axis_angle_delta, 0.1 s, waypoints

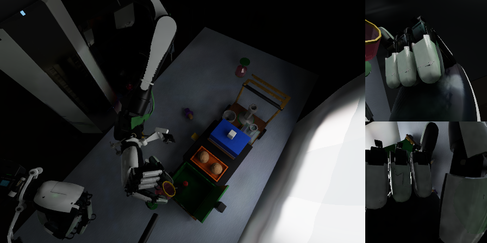R 391 -327 150, 25 -24 -94, -71 -71 -1, 25, tips 39 93 67, 40 43 72, 23 74 8, 39 72 -5, 53 72 -17. L 513 -100 161, 76 -22 -62, 35 -65 67, 43, tips 29 -107 73, 30 -38 76, 20 -74 9, 32 -73 -5, 47 -73 -20. Camera 578 -108 717, -26 32 -91, 77 63 0

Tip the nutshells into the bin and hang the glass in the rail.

right position: 0.0 0.1 0.0; rotation: 0.36 0.93 0.05 0.3; gripper: 2.9; thumb: 0.0 -0.2 0.0; index: 0.0 0.1 0.0; middle: 0.0 0.0 0.0
left position: 0.6 0.3 0.3; rotation: -0.38 0.60 0.70 5.9; gripper: 0.0; thumb: 0.0 0.0 0.0; index: 0.0 0.0 0.0
